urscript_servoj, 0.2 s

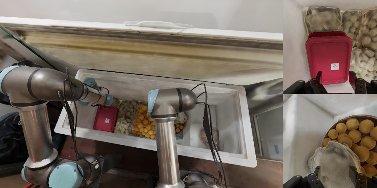R joints 102 -13 94 -151 -123 23, 478 -207 258, -18 -59 -79, 2 80 -61, 63. L joints 89 -39 116 -151 -90 -179, 441 420 400, -28 0 -96, -3 -100 1, 60. Camera 182 -47 1456, 36 12 -92, 15 -99 -7
servoj([1.7766, -0.2198, 1.6423, -2.6284, -2.1501, 0.3983]) # right
rq_move(73) # right
servoj([1.5499, -0.6864, 2.0304, -2.6329, -1.5711, -3.1321]) # left
rq_move(80) # left

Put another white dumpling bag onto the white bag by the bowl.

servoj([1.7700, -0.2739, 1.6915, -2.6790, -2.1267, 0.3585]) # right
rq_move(195) # right
